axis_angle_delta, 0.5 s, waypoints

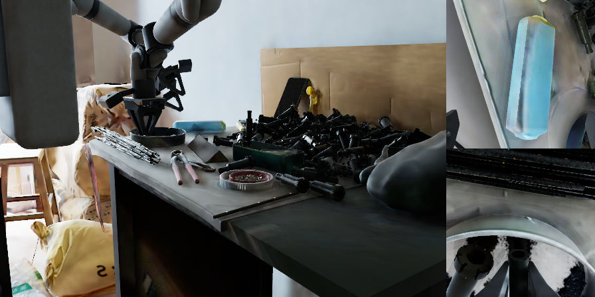R 282 231 26, 1 -1 -100, -9 100 -1, 12. L 471 383 88, 30 -68 -67, -34 -73 59, 89. Camera -178 -750 210, 57 80 -20, 82 -58 0

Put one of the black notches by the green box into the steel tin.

right position: -0.1 0.0 -0.4; gripper: 2.7
left position: 0.0 0.0 0.0
